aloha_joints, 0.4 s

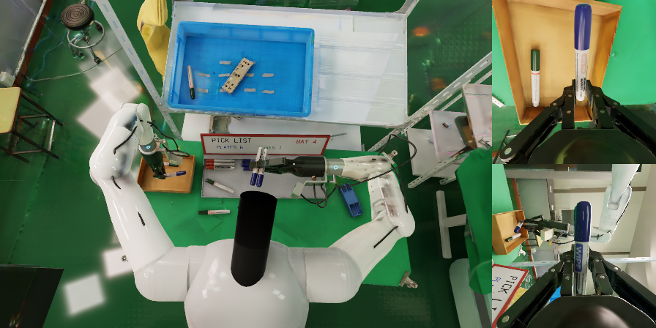R joints 77 -40 -51 55 -21 -92 -104, 331 -21 377, 0 100 0, 0 0 100, 16. L joints -128 59 121 -39 67 87 -7, 379 367 98, -17 4 -98, -98 -7 17, 17. Camera 32 10 1247, 33 -1 -94, 1 -100 1
[-2.229, 1.023, 2.115, -0.682, 1.172, 1.513, -0.116, 0.17, 1.341, -0.703, -0.890, 0.965, -0.374, -1.605, -1.806, 0.17]

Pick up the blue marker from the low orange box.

[-2.315, 0.721, 1.909, -0.790, 0.977, 1.563, 0.381, 0.00, 1.341, -0.703, -0.890, 0.965, -0.374, -1.605, -1.806, 0.00]
